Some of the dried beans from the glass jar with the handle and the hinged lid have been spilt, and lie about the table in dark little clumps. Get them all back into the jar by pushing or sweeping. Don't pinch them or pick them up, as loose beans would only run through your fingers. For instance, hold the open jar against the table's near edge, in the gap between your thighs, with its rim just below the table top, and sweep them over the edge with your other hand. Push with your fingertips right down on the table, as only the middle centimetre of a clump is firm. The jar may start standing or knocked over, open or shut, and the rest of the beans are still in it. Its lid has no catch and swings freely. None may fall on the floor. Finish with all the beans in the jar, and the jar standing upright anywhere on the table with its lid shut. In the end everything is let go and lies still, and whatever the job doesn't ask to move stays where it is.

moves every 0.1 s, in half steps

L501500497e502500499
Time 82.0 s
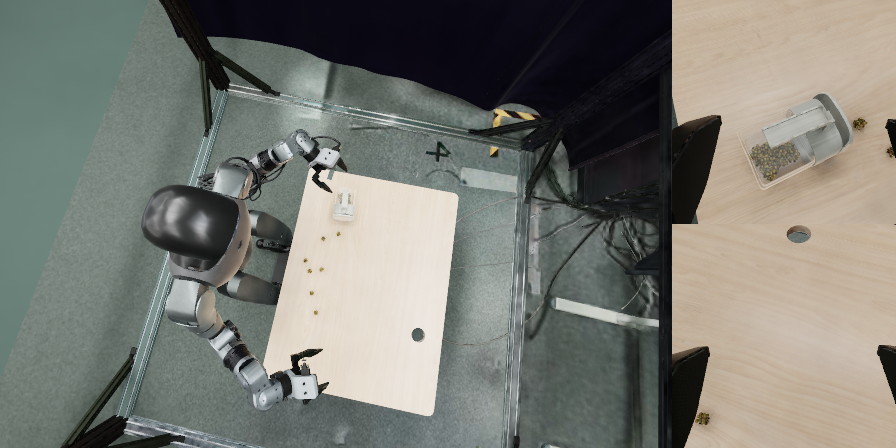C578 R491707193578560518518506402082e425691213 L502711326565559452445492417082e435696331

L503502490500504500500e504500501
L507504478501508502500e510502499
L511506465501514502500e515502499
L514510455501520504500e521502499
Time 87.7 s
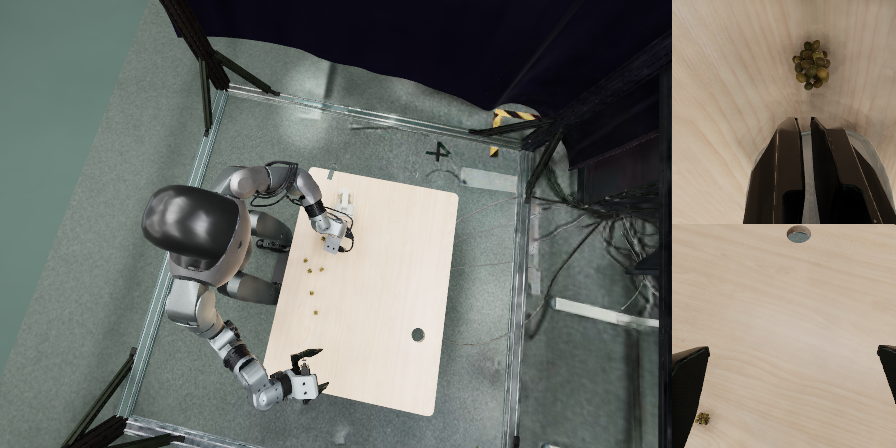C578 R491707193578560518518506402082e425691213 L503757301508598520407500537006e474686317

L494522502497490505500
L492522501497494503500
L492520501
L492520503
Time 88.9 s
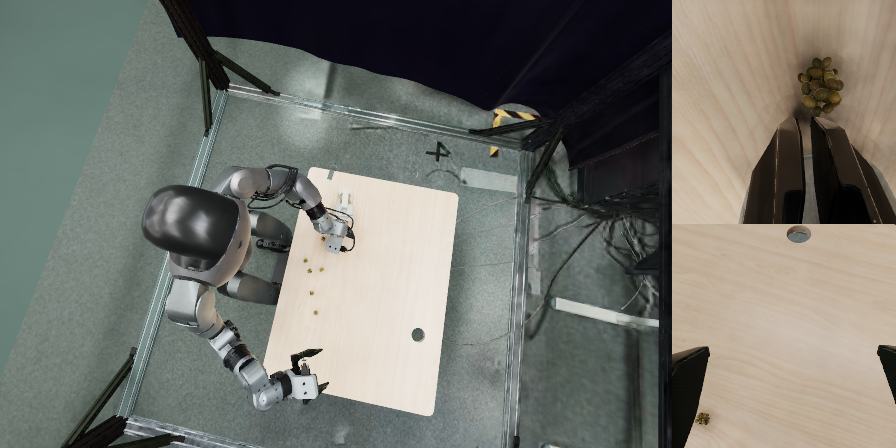C578 R491707193578560518518506402082e425691213 L504761301507598519406500533006e473688315

L491506499
L491504499
L491504499
L492504501
L492504501
L494504500
L494504500
L494504500
L494504500
L489500498499494504500
L486496496497490505500
L482496472495490504500
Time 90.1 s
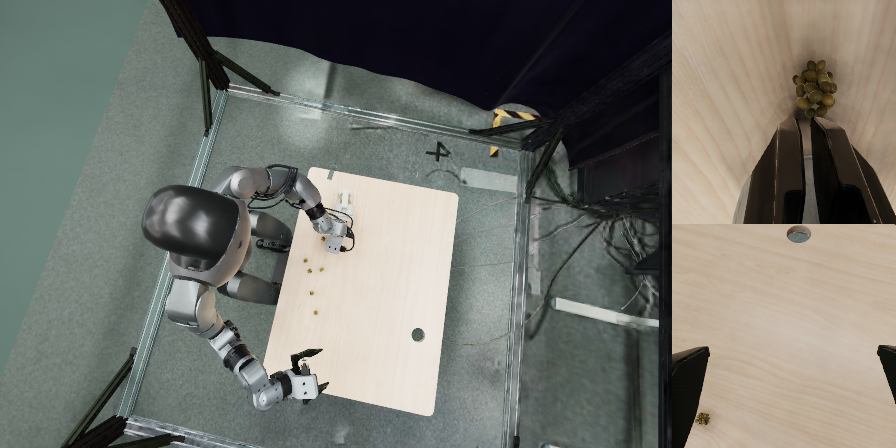C578 R491707193578560518518506402082e425691213 L502761300505598518405499531006e473688314

L481498450492494503500
L484498436490494501500
L483498430485496505500
L485498431483496506500
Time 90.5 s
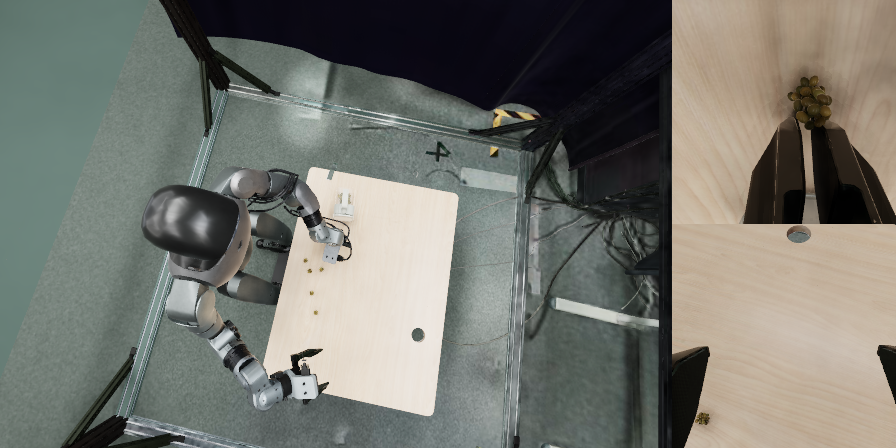C578 R491707193578560518518506402082e425691213 L499761290502599512404499528006e472690310

L483498430483496506500
L485498431482494504500
L484498427480494505500
L485496431480494505500
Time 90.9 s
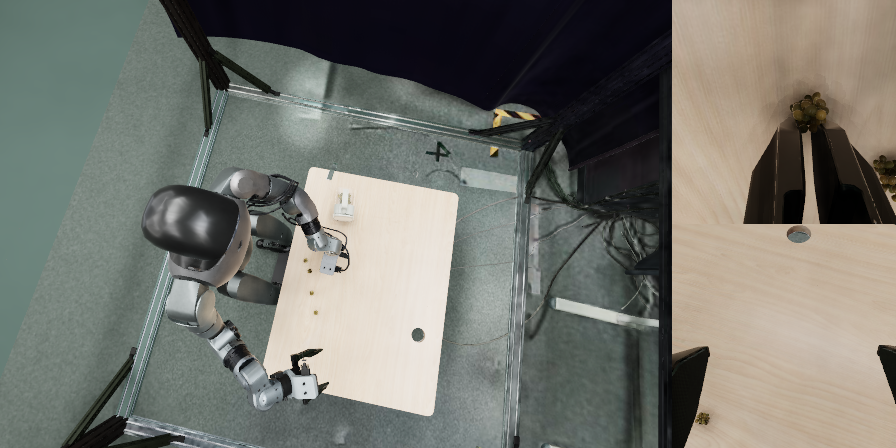C578 R491707193578560518518506402082e425691213 L495761278499600502403499525006e471690305

L485498431480494505500
L484496429476492504500
L487496431476492504500
L486496429472492505500
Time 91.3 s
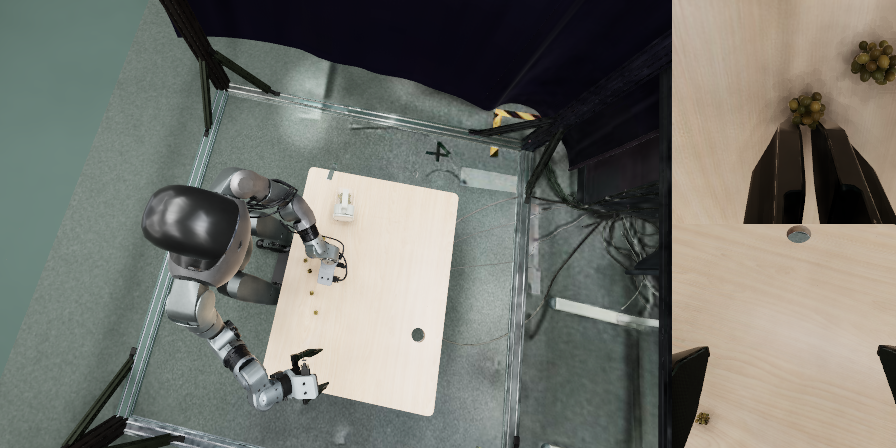C578 R491707193578560518518506402082e425691213 L492761266496599488402499521006e470691300

L486498427470490506500
L489496430466486505500
L486496429462484507500
L489496443461478505500
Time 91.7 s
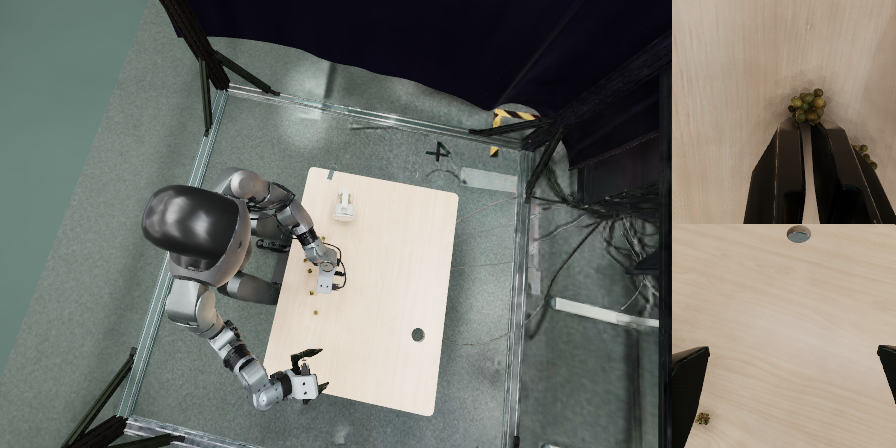C578 R491707193578560518518506402082e425691213 L490761254495595469401499513006e468692298

L490496451463474504500
L497476484484488501500
L500458513502506499500
L484454535509518497500
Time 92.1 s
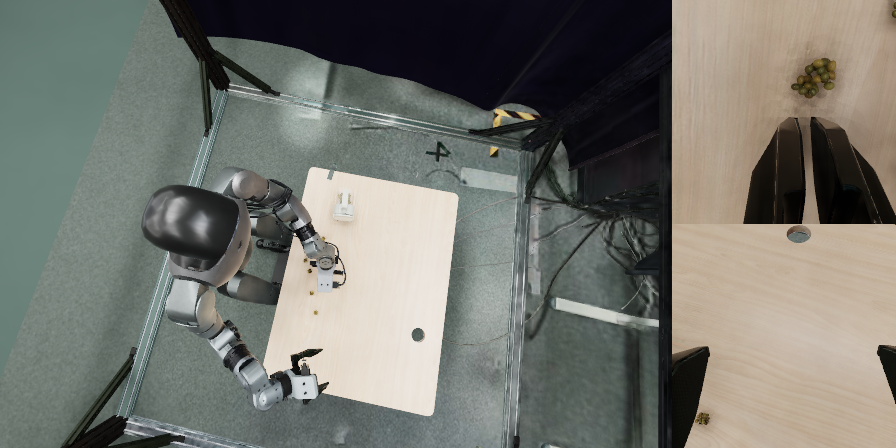C578 R491707193578560518518506402082e425691213 L489758254496592461400498507006e466694303

L462464543511522496500
L457474540509520495500
L456478545509518495500
L456482545509518495500
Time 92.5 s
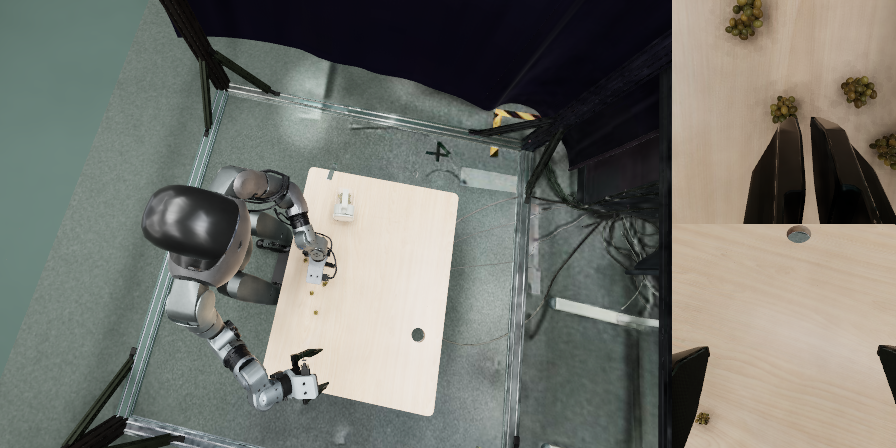C578 R491707193578560518518506402082e425691213 L481755263493595468402498517006e465695313

L459484546509516495500
L455460549511518496500
L450436559513520495500
L465444539507516496500
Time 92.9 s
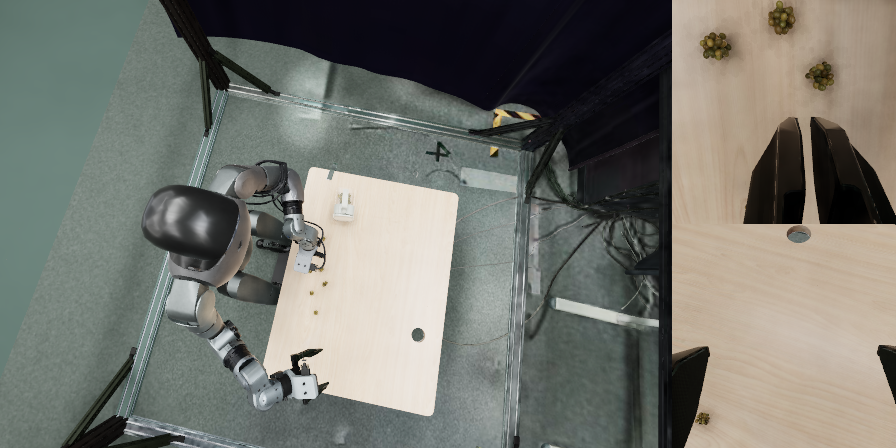C578 R491707193578560518518506402082e425691213 L473749274491597477404498527006e464693321

L480468511501508497500
L496488495
L503494497
L505494496
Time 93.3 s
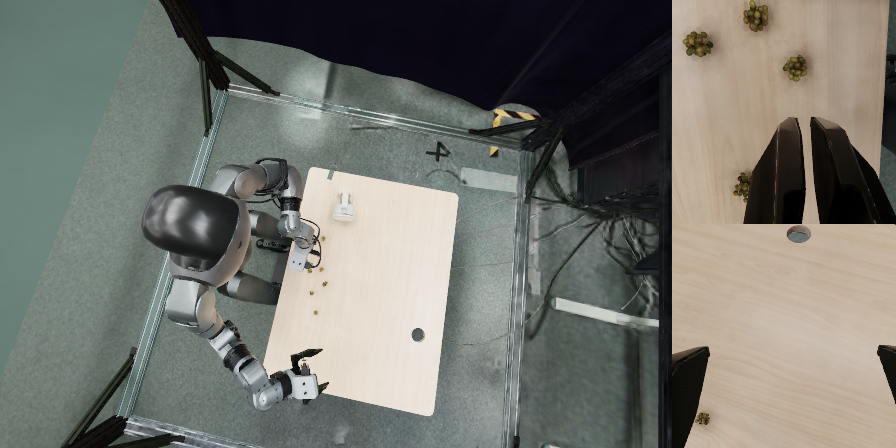C578 R491707193578560518518506402082e425691213 L471747275490597477404497529006e465692323

L506496498
L505496496
L504498499
hold
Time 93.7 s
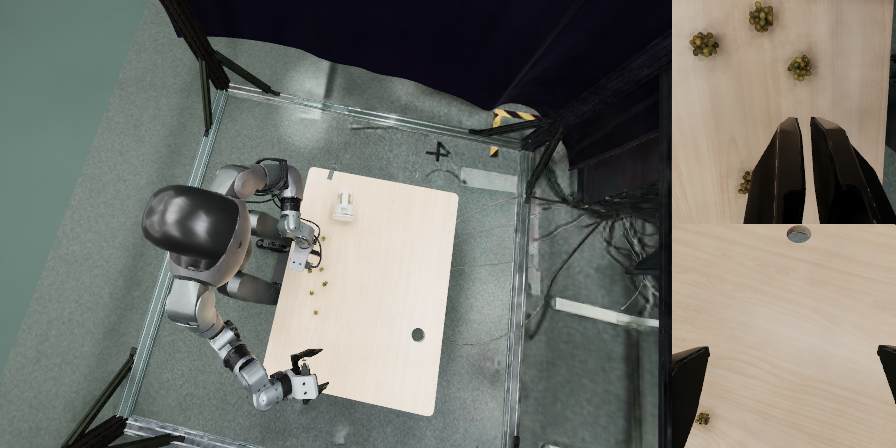C578 R491707193578560518518506402082e425691213 L471747274491597477405499530006e465692323

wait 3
L501530497502504499500
L501560497504508499500
L500566500506508498500
L499556504506510498500
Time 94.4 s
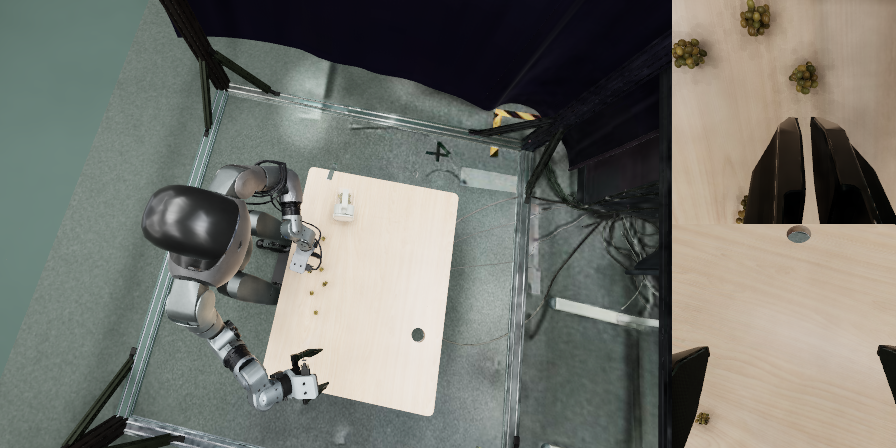C578 R491707193578560518518506402082e425691213 L472754274491597478406499533006e463694321

L499548504508512497500
L496540501506510498500
L497530499504504499500
L490516476498502501500
